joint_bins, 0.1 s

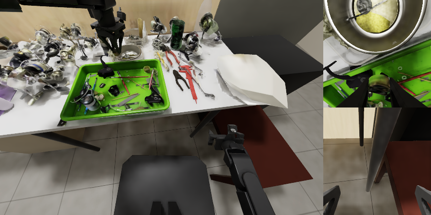R joints 31 9 -4 -113 -1 -3 26, 385 -278 -161, 83 -11 -55, -3 -99 15, 99. L joints 103 -32 -115 75 110 19 -78, 657 222 103, -3 4 -100, -33 -94 -3, 28. Torso joints 160. Base. Camera 221 24 356, 51 0 -86, 1 -100 1

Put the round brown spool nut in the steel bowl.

128 128 128 128 128 128 128 252 127 129 129 122 128 126 130 56 128 128 128 128
